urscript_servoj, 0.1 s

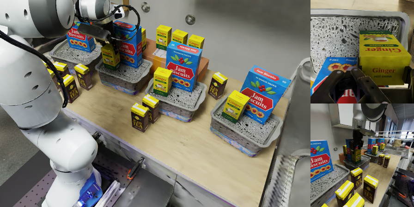R joints -5 -4 31 -129 -1 133 21, 495 231 194, 14 3 -99, -9 100 2, 58. Camera -161 -398 790, 59 34 -73, 52 -85 2
servoj([-0.0926, -0.0657, 0.5360, -2.2584, -0.0155, 2.3253, 0.3654])
rq_move(87)

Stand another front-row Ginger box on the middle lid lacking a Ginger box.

servoj([-0.0933, -0.0470, 0.5382, -2.2502, -0.0291, 2.3336, 0.3757])
rq_move(1)
